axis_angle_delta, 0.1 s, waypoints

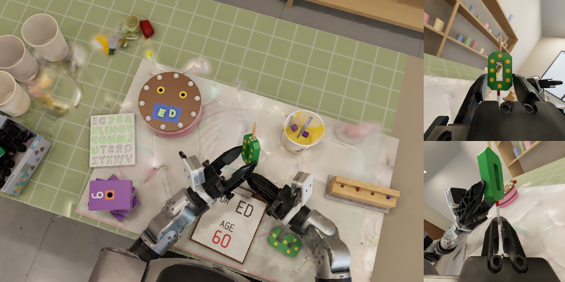R 242 -20 77, 37 93 -5, 74 -32 -59, 4. L 269 3 122, 79 -56 27, -61 -63 48, 42. Camera 78 9 924, 24 8 -97, 31 -95 0

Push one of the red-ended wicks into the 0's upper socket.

right position: 0.6 -0.1 1.0; rotation: 0.17 -0.87 -0.46 2.0; gripper: 0.0
left position: -0.2 -0.3 -0.4; rotation: 0.37 0.63 -0.68 1.3; gripper: 0.0
